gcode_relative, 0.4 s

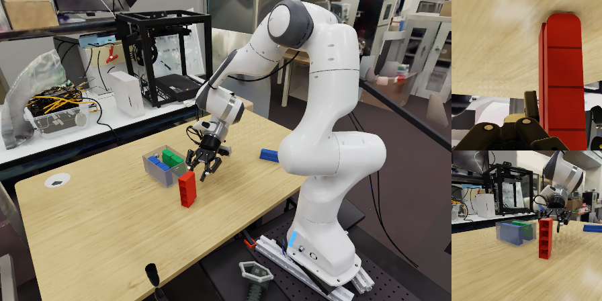R 381 194 84, -44 72 -53, -86 -52 0, 52. Camera -309 514 693, 70 -46 -55, -55 -84 0

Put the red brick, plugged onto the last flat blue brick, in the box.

G91 G1 X-5.4 Y9.0 Z-6.4 A0.0 B0.0 C0.0 S52.0
